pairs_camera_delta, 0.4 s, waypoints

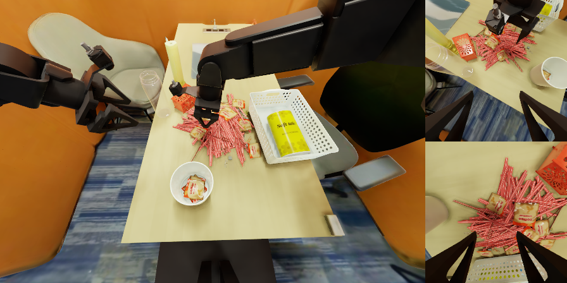R -18 -80 438, -11 53 84, 11 -84 54, 70. L -211 -76 340, 53 15 84, 49 75 -44, 82. Base. Camera 443, 1 -51 -86

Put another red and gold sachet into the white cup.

R: position x=+13 y=-39 z=+33 rotation rx=+1.3 ry=-0.3 rz=+0.0 grip=+1 | L: position x=+0 y=+0 z=+0 grip=-1 | base forward=+0 left=+0 turn_left=+0.0
